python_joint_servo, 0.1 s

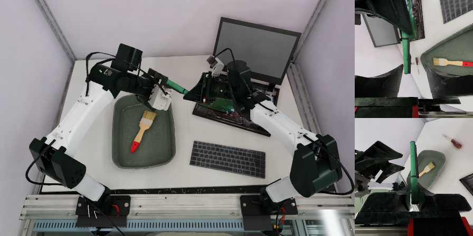R joints 25 84 64 0 -39 36, 322 -17 265, 40 88 -27, 52 -46 -72, 18. L joints -27 90 96 -59 30 94, 335 80 287, 25 -68 -69, -67 40 -63, 64. Camera -181 -3 958, 51 3 -86, 0 -100 -3
right.servo_j([0.437, 1.473, 1.115, 0.000, -0.675, 0.628])
right.gripper.move(0.018)
left.servo_j([-0.465, 1.575, 1.670, -1.030, 0.516, 1.641])
left.gripper.move(0.064)

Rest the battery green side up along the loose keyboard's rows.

right.gripper.move(0.000)
left.servo_j([-0.473, 1.601, 1.726, -1.024, 0.569, 1.724])
left.gripper.move(0.065)
